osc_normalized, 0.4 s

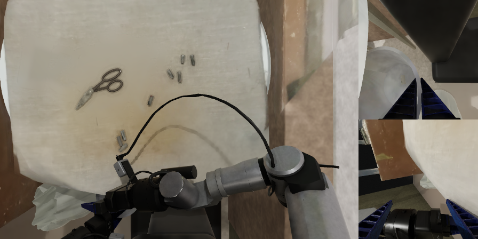R 59 228 58, -11 90 -43, 5 -43 -90, 103. L -29 172 -73, 21 -60 -77, -96 1 -28, 9. Camera 296 4 847, -1 -3 -100, -1 -100 3

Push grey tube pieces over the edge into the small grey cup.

[0.001, 0.003, -0.001, -0.005, -0.006, 0.005, -1.00, 0.000, 0.000, 0.000, 0.000, 0.000, 0.000, 1.00]
